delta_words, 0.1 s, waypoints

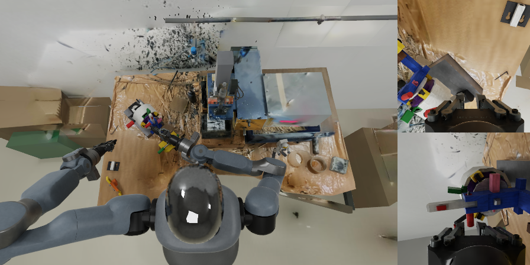R -256 1075 437, -85 12 51, 5 99 -15, 22. L -443 1066 366, 13 76 64, -97 23 -8, 21. Camera 1283, -1 93 36, 100 1 0

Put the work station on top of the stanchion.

R right 0 cw 1 close 1 L left 5 down 5 near 15 tipnear 2 ccw 3 open 1
